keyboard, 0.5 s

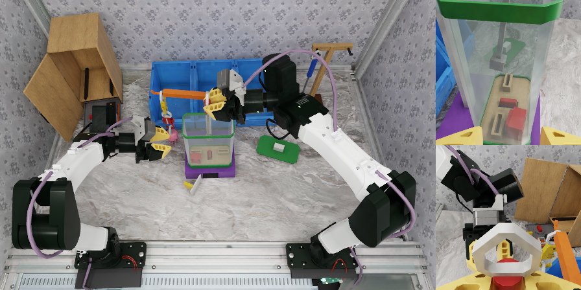R -24 586 442, -97 21 7, 4 -15 99, 16. L -148 756 436, 95 28 17, 17 0 -99, 34. Camera 943, 0 87 49, 100 0 0

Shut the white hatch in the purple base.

R> f1 x16 L> x1
